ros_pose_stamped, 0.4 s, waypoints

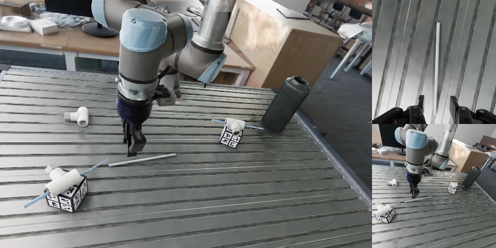R 375 -142 71, 0 0 -100, 98 18 0, 40. Camera 774 -192 519, -70 32 -64, 22 95 23
pose: {position: {x: 0.3754, y: -0.1420, z: 0.0713}, orientation: {x: 0.640, y: 0.768, z: 0.000, w: 0.002}}
gripper: {position: 0.0398}

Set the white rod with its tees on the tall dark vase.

pose: {position: {x: 0.3750, y: -0.1407, z: 0.0169}, orientation: {x: 0.642, y: 0.766, z: 0.000, w: 0.003}}
gripper: {position: 0.0223}
